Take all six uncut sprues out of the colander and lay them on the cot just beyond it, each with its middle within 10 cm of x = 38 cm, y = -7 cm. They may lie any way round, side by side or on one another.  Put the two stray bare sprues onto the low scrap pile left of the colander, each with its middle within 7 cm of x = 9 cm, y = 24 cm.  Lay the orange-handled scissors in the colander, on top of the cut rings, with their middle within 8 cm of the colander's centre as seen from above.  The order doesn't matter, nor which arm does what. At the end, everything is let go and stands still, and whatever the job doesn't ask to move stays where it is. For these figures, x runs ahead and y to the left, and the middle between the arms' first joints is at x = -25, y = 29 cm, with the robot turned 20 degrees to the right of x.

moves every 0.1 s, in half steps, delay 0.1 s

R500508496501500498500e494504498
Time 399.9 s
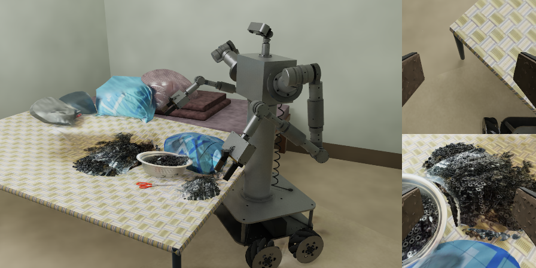C519 R439653779424559472465499594078e578633830 L520655573447582480463499593078e629648609

R497526484501496492500e477518493 L501504503
R495550462499494485500e454534485 L501504503
R494568438501490479500e434546477
R497580418504486474500e415554465
R501580402505484470500e402554454
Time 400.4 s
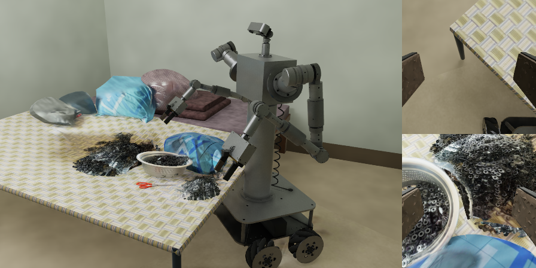C519 R439666768435569468459504591078e567640826 L520655573447582480463499593078e629648609

R506574389509480469500e391552444
R509564386513478471500e386544435
R512550389517478472500e385534431
R516534401520478476500e388522428
R516516414523480479500e397510427
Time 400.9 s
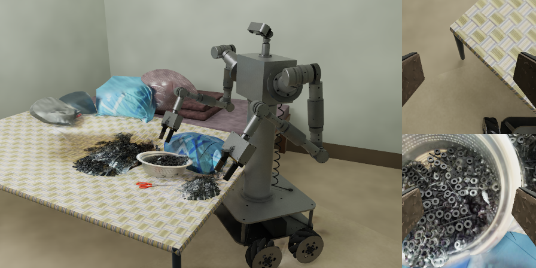C519 R444686735468590469442507581078e538651808 L520655573447582480463499593078e629648609

R513504432523484483500e409502431
R507494449521486491500e427496444
R504490467515492493500e447494459
R499492485510496497500e467496475
R496496499e486498492
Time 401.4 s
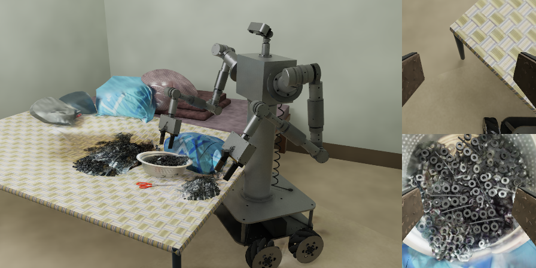C519 R447686722480596481434501575078e521652795 L520655573447582480463499593078e629648609

R496498505
R495498507
R495500507
R495500507
R495498507
R495498507
R495500507
R499500504
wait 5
R495506502503500499500e495498496
R487522501506494496500e483496489
R474540501512488492500e469492480
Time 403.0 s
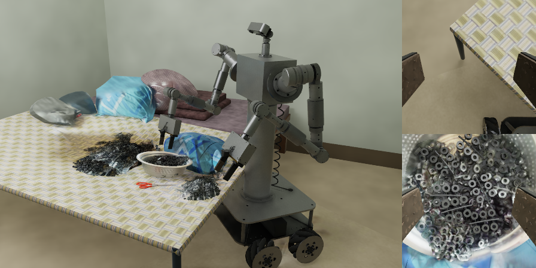C519 R447687722481597484433500574078e518651792 L520655573447582480463499593078e629648609

R465552502516486487500e454488468
R463560501519482484500e447484460
R468562501520478482500e444478455
R475560499519474479500e443474453
R482554497517474477500e441470452
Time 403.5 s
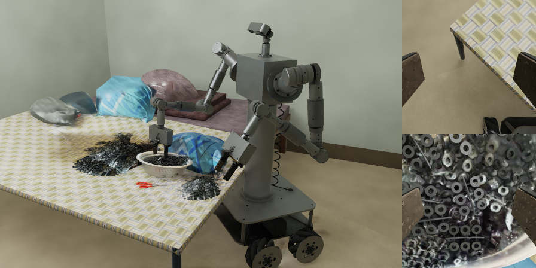C519 R439703723498600498420499560078e506647784 L520655573447582480463499593078e629648609

R491544495514474475500e446468452
R500536496511474476500e454468457
R504524495510480480500e462470464
R506516496508484486500e472476472
R504508495503490493500e484486485
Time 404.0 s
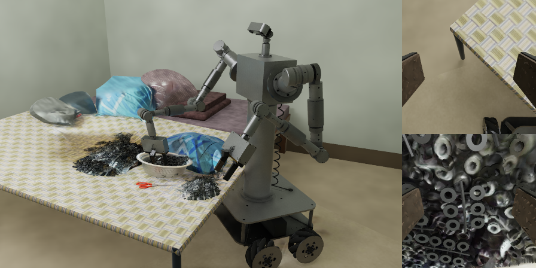C519 R438714723517598512409511541078e494639773 L520655573447582480463499593078e629648609

Re495496496
hold
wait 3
R502502501497500501495
R503502499494500500495
R503504497491500501494
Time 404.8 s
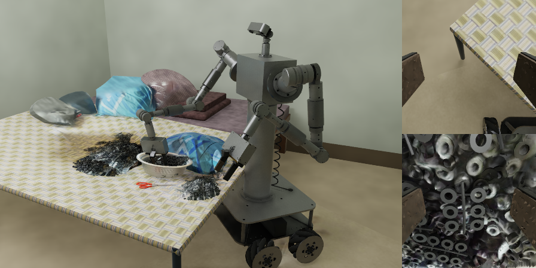C519 R438714723519598512409513538074e493638772 L520655573447582480463499593078e629648609

R503504499493500502494
R504506500496500500494
R502506501498500499494
R502506501500500500494
R500506500500500500494
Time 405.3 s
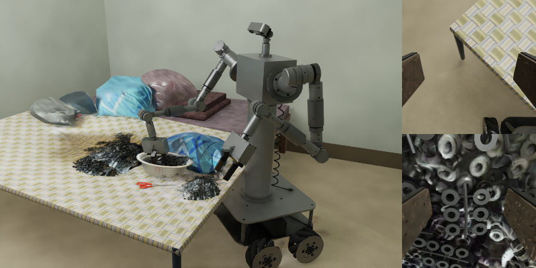C519 R439716723518598508408514538060e495640774 L520655573447582480463499593078e629648609

R500506500500500500494
R502506501500500500495
R502506501
R500506500
R500504500500500500495
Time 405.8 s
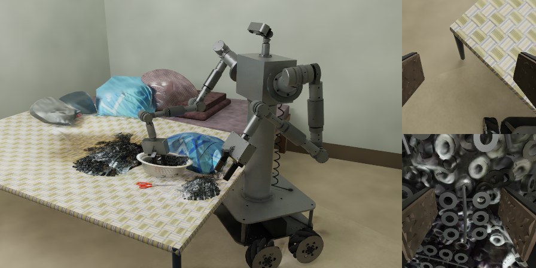C519 R439717723518598508408514538053e495640774 L520655573447582480463499593078e629648609

R501500498500500500495
R500500500500500500494
R500500500500500500494
R500500500500500500494
R500500500500500500494
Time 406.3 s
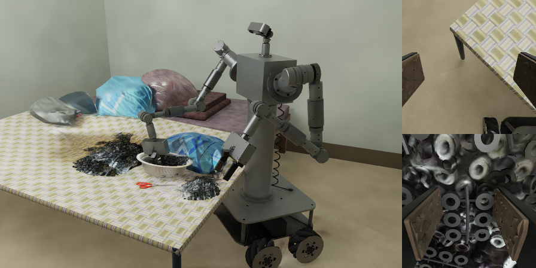C519 R439718723518598508408514538043e495640774 L520655573447582480463499593078e629648609

R500500500500500500494
R500500500500500500495
R494476493500500500495
R490454488500500500507
R473438470494506511500
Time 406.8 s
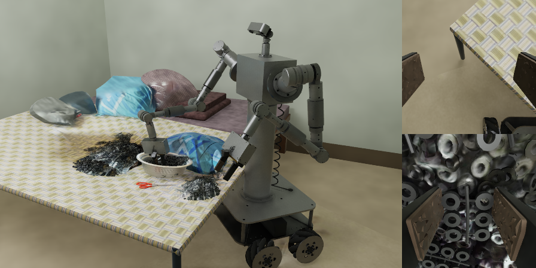C519 R439714722518598509408514537042e495639773 L520655573447582480463499593078e629648609

R459430455489510517500
R454430446487510518500
R453430439485510518500
R451430438485510518500
R450432440487510518500
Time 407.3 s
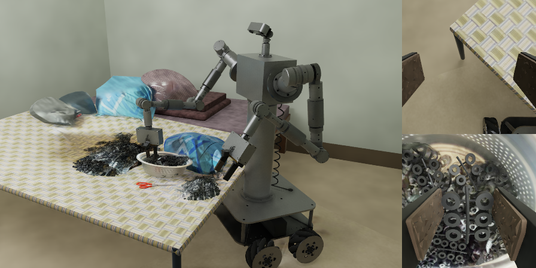C519 R428697709504600497411505545042e493637769 L520655573447582480463499593078e629648609

R450432440487508518500
R451430438485508518500
R456438447485510518500
R462448453485510518500
R480472475490506509500
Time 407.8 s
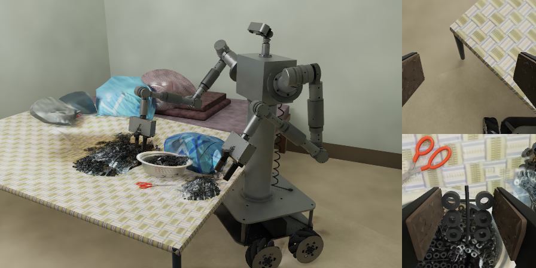C519 R415678693486597483415497553042e490633763 L520655573447582480463499593078e629648609

R498494495
hold
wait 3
R496506494499500502500e499500502
R486520480496500505500e497500501
R476538463493502508500e495498502
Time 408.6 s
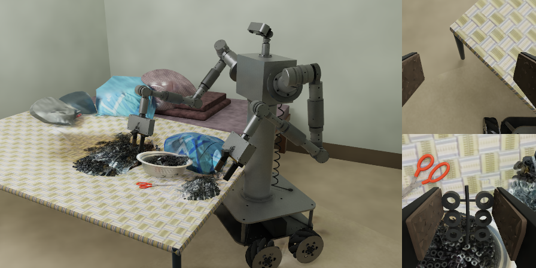C519 R412678689481596479416496555042e490632763 L520655573447582480463499593078e629648609

R470556450490504509500e492498503
R466568444488504510500e490496503
R463574445486506510500e488496504
R463578452486508510500e488496504
R465576463486508510500e490496505
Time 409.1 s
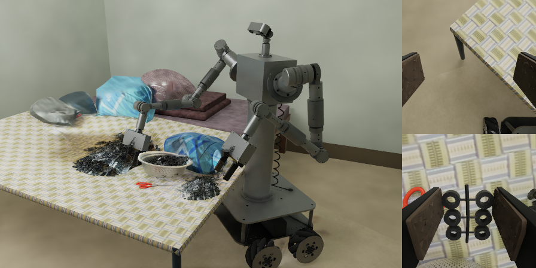C519 R404695676473591470420495559042e488632764 L520655573447582480463499593078e629648609

R468570473486510510500e492498505
R472558483488510508500e492498505
R479544492492508505500e494498504
R488524498494504504500e497500503
R496508499e499502502
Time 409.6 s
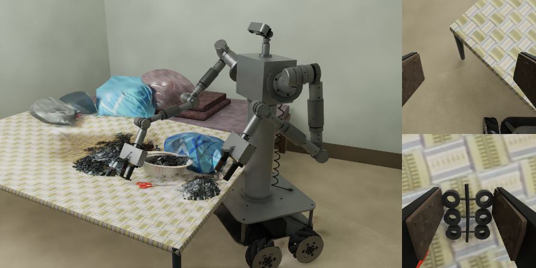C519 R397711671463585463425497566042e486631765 L520655573447582480463499593078e629648609

hold
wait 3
R499502502
R500506500
hold
R500502500
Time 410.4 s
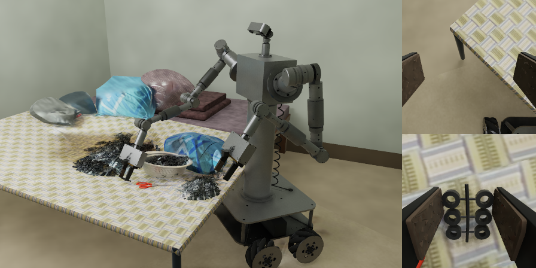C519 R396712670463585462425497566042e486631765 L520655573447582480463499593078e629648609

R500504500
hold
R498504499
R500506500
hold
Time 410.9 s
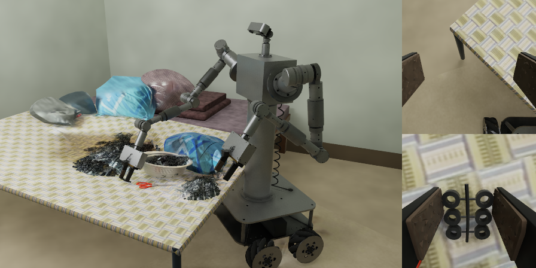C519 R396713671463585462425497566042e486631765 L520655573447582480463499593078e629648609

R500504500
R500506500
R500500500
R500500500
hold
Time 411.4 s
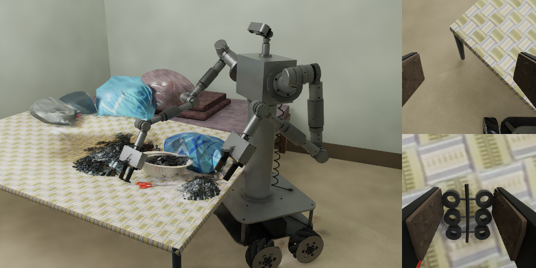C519 R396713670462585462425496566042e486631765 L520655573447582480463499593078e629648609

hold
R500500500500500500514
R500500500500500500510
hold
hold
hold
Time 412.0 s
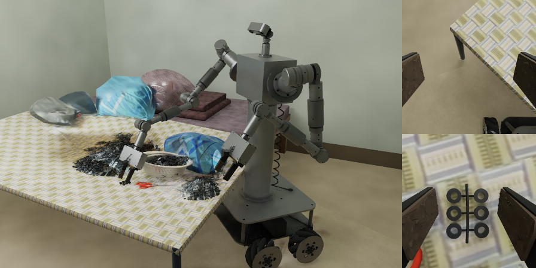C519 R396713670462585462425496566052e486631765 L520655573447582480463499593078e629648609

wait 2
R507476505
R511450511
R532438529502510488500
R551434545505522474500
R559434552506524472500
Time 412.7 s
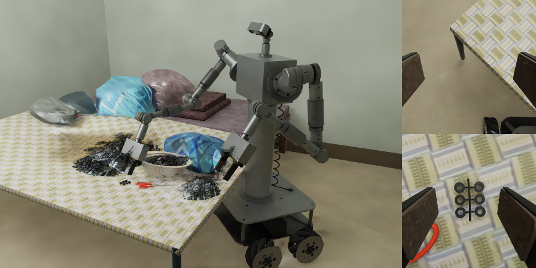C519 R401703675466587465429501570052e489635768 L520655573447582480463499593078e629648609

R564436556508524473500
R563438558510526474500
R564436556509526476500
R556444549509526476500
R548452542511526476500
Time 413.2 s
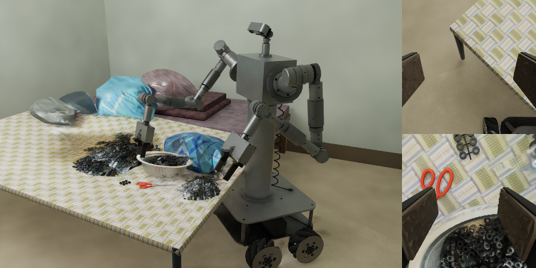C519 R418685690483596479450510586052e492637769 L520655573447582480463499593078e629648609

R526472523507514488500
R504492501
hold
hold
hold
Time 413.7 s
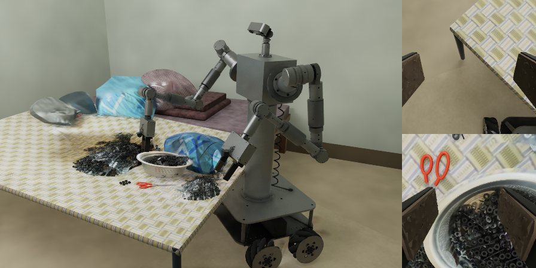C519 R423680694489598484459510591052e491636767 L520655573447582480463499593078e629648609

hold
R503504503501504498500e503502503
R513514511502512494500e507506505
R524526522504520491500e513512511
R533538532505530487500e518516515
R542548542508538486500e521518517
R551552547511544483500e524520520
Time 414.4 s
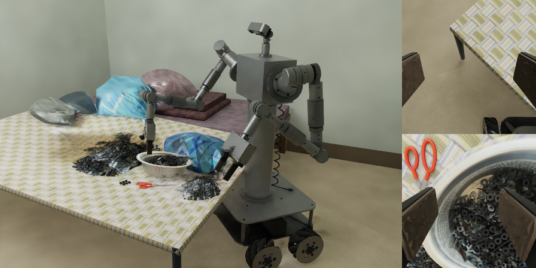C519 R428687699494599489479510597052e494638769 L520655573447582480463499593078e629648609

R555554551513548482500e524518520
R559552552513550483500e526520521
R561550553515550484500e528520521
R559546552516548485500e527516519
R557540547516544487500e525514518
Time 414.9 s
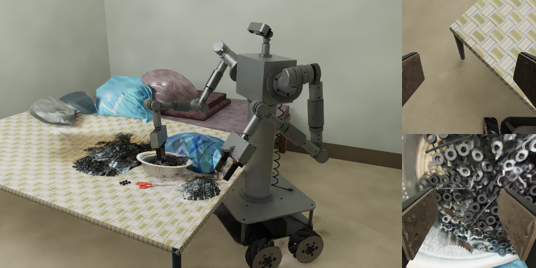C519 R443701713508600501527497596052e501643775 L520655573447582480463499593078e629648609

R553536541515538489500e523512517
R544528536514532492500e518510513
R532520527510524495500e515508510
R518512515506514496500e509504505
R507504505e502500501
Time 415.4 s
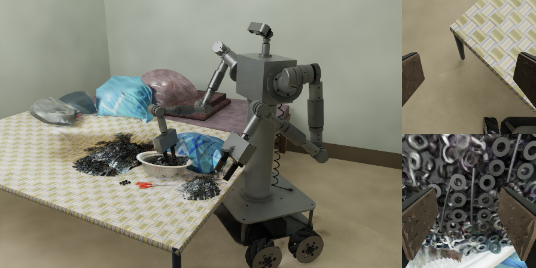C519 R455708723517598509554483582052e506646778 L520655573447582480463499593078e629648609

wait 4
R502502501
R504504500
R503506499501500498500
R503506497501500496500
R503504497
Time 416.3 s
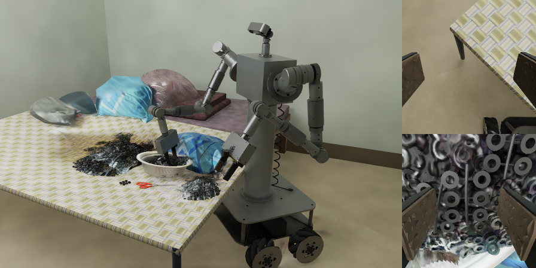C519 R456710723519598510555481581052e506646778 L520655573447582480463499593078e629648609

R503504499499500497500
R502506501
R502506501
R500506500
R500508500
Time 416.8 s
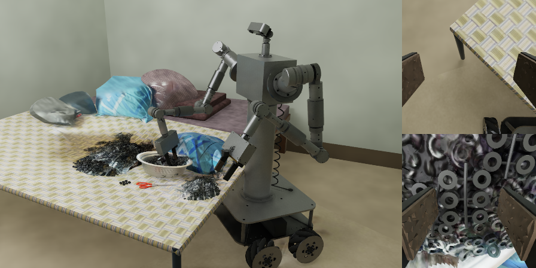C519 R457711723521597510555480581052e506646778 L520655573447582480463499593078e629648609

R502506501
R502506501
R502506501
R502506501
R500504500500500500495
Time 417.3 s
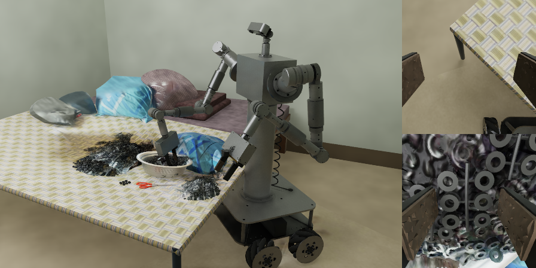C519 R457712723521597510555480581052e506646778 L520655573447582480463499593078e629648609

R500502500500500500495
R500500500500500500494
R500500500500500500494
R500500500500500500494
R500500500500500500495
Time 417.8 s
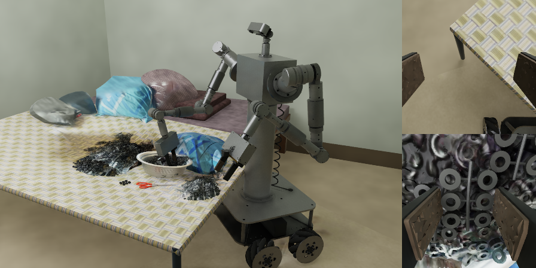C519 R456713722520598509555481581043e506646778 L520655573447582480463499593078e629648609

R500500500500500500495
R493476497500500500507
R484454492
R459440478493486506500
R437432468486472514500
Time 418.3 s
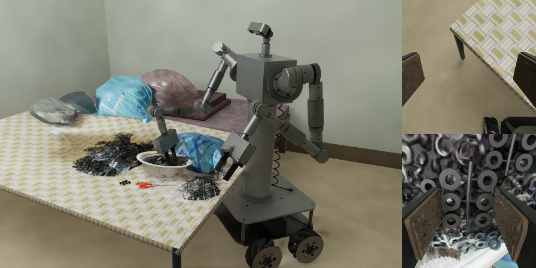C519 R453705721519598509551483584043e503644777 L520655573447582480463499593078e629648609

R427432462483470517500
R423436460485470516500
R421436459487470517500
R421434459487470518500
R421434459488470519500
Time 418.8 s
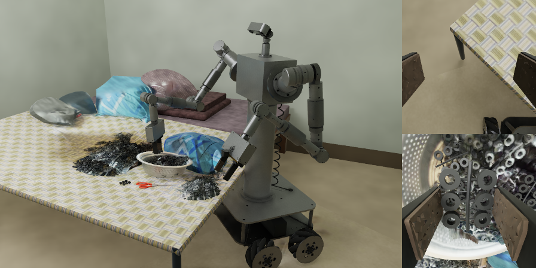C519 R435689711504600499528500596043e492639775 L520655573447582480463499593078e629648609

R421434459490468520500
R431442463492468521500
R441450469492470521500
R468472483496484511500
R493494497
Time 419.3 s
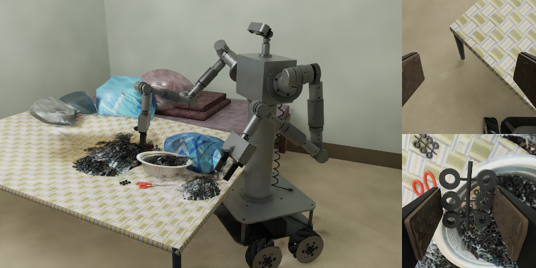C519 R418675702488599490499510600043e482633773 L520655573447582480463499593078e629648609

hold
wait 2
R493504497e498500499
R479518488497494503500e500498496
R461536479495488507500e502498494
R446554473496484511500e500496489
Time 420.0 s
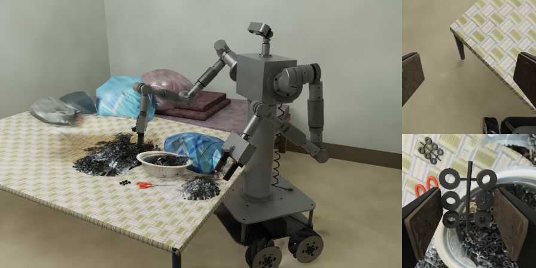C519 R413679699486598487493512599043e481632773 L520655573447582480463499593078e629648609

R439568468497478514500e501496487
R439578468496476516500e501494485
R440584471497474518500e501494485
R448586474499474519500e502494484
R455582477500474517500e500492483
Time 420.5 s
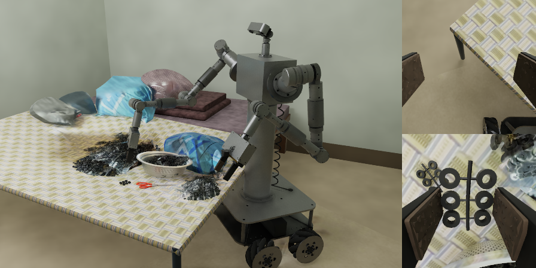C519 R398698692475595481470512595043e481631770 L520655573447582480463499593078e629648609

R467574481503476516500e499492485
R478560485503480514500e501494487
R487544489502484511500e501496492
R491526495500492506500e501500496
R498510499e501500498
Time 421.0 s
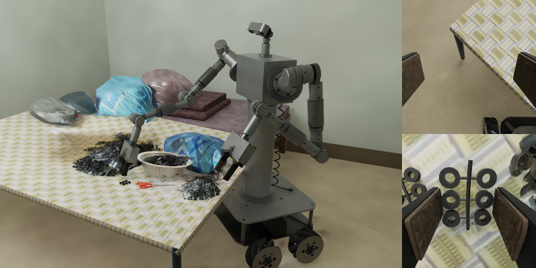C519 R391714688467592477452505587043e482629767 L520655573447582480463499593078e629648609

hold
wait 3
R500502500
R498506499
R500504500
R500504500
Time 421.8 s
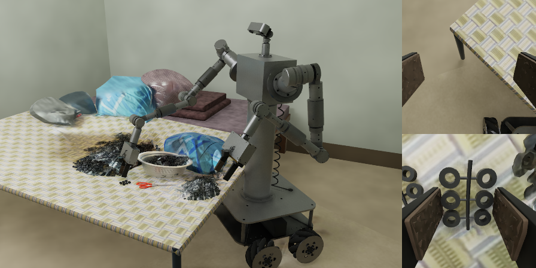C519 R390716688467591476451505587043e482629766 L520655573447582480463499593078e629648609

R500506500
hold
R500504500
R500506500
R500504500
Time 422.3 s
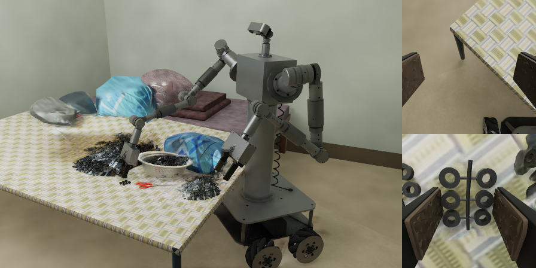C519 R391717688467591476451505587043e482629766 L520655573447582480463499593078e629648609

R500504500
R500506500
R499504502
R500500500
hold
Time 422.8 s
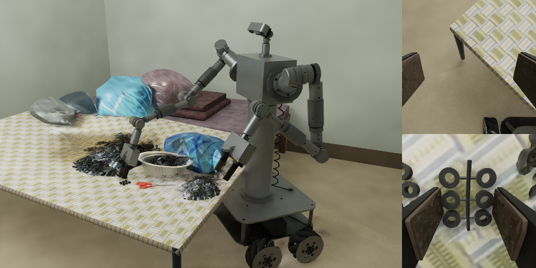C519 R390717688467591476451505587043e481629766 L520655573447582480463499593078e629648609

hold
hold
R500500500500500500514
R500500500500500500510
hold
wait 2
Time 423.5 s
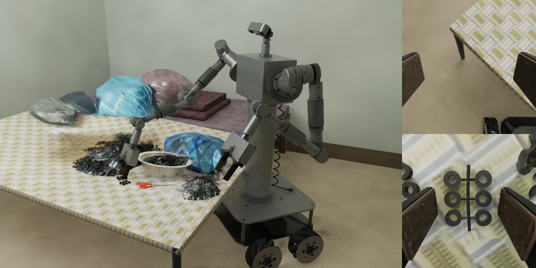C519 R390717688467591476451505587053e482629766 L520655573447582480463499593078e629648609

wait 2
R502476501
R506450502
R524432511503498493509
R540422517504494484509
R555428523505492482500
R566434529506494483500
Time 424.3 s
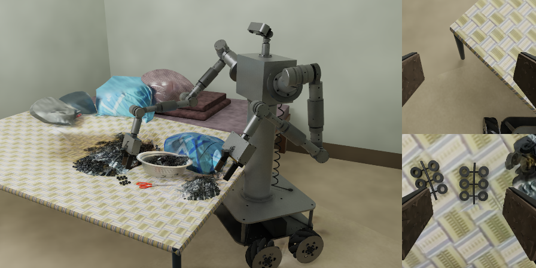C519 R397701690474594477449507586061e484631768 L520655573447582480463499593078e629648609

R573438532505494481500
R574438530505492482500
R562446528505492482500
R555456523505494482500
R529476513504496491500
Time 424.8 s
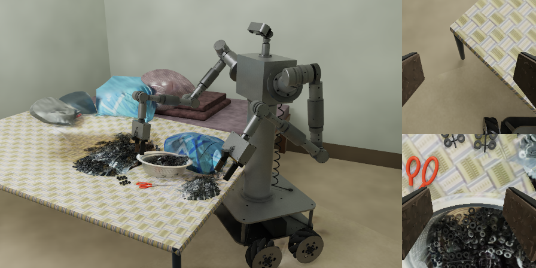C519 R415685698492598481445511583061e486634771 L520655573447582480463499593078e629648609

R506494502
hold
hold
R538542519502496490500e522516509
R626624556506484468500e571548527
R697670583506476451500e608564537
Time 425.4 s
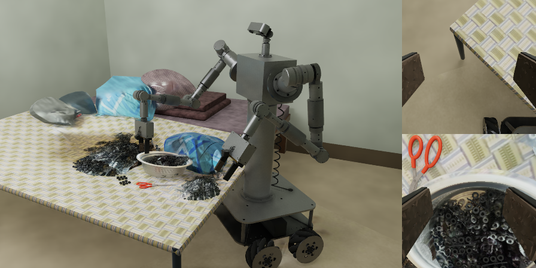C519 R425690702502599483442515580061e489636772 L520655573447582480463499593078e629648609

R669630568502484460500e593548531
R577552529500494483500e544520514
R515508506
hold
hold
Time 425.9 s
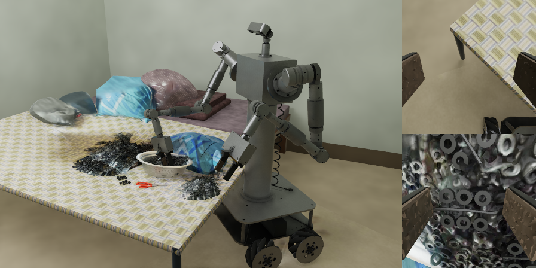C519 R452712714526596487438527574061e504644776 L520655573447582480463499593078e629648609

hold
R502502494509498499500e489492485
R506504485530494501500e466474455
R503498486544490504500e453460437
R497490492535492505500e462464447
R494492498516496504500e483484477
R498498499
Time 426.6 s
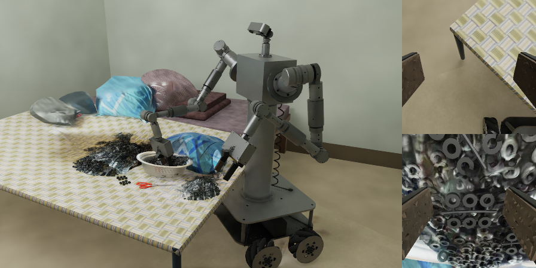C519 R451711711523597512434507575061e497638767 L520655573447582480463499593078e629648609

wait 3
R500502500
R501504503498502499500
R503506503
R503506503499502497500
R501504503
